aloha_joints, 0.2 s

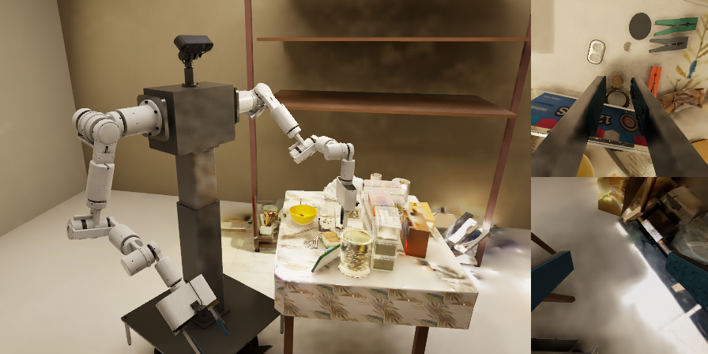R joints -99 78 101 -97 25 45 -14, 513 -406 -54, 73 3 -68, 2 -100 -3, 94. L joints -132 -83 135 -69 -33 96 -81, 522 342 33, 1 0 -100, 69 -72 0, 24. Torso joints 227. Base. Camera 1168 -974 761, -59 73 -34, 78 63 0
[-2.301, -1.443, 2.354, -1.196, -0.569, 1.673, -1.417, 0.26, -1.729, 1.357, 1.760, -1.693, 0.445, 0.778, -0.252, 1.00, 0.227, 0.000, 0.000, 0.000]

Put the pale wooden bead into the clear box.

[-2.287, -1.444, 2.357, -1.189, -0.562, 1.656, -1.417, 0.27, -1.729, 1.357, 1.760, -1.693, 0.445, 0.778, -0.252, 1.00, 0.227, 0.000, 0.000, 0.000]
